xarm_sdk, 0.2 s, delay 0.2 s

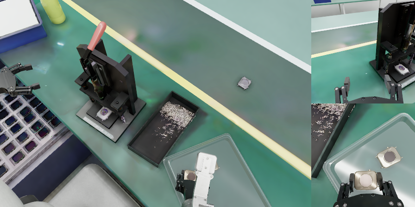R 377 -215 20, 56 32 -76, 51 -86 1, 46. L 259 313 164, 92 -29 -25, -30 -95 1, 71. Camera 234 -197 697, 34 30 -89, 66 -75 0
right.set_servo_cartesian([376.6, -214.5, 20.1, 179.5, -40.2, 30.8])
right.set_gripper_position(558)
left.set_servo_cartesian([258.6, 313.3, 163.6, 177.7, -75.4, -15.3])
left.set_gripper_position(850)

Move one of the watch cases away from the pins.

right.set_servo_cartesian([378.5, -216.5, 38.6, 179.5, -40.3, 30.7])
right.set_gripper_position(0)
